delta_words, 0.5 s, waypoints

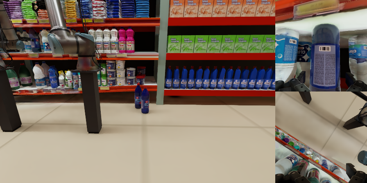R -844 -269 1389, 0 100 -1, -86 0 -52, 88. L -1139 -79 1558, 33 17 93, -94 1 33, 87. Camera 644, 0 30 95, 100 0 0

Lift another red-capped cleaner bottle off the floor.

R right 4 down 1 away 2 close 1 L left 18 up 30 near 50 tipaway 0 open 1
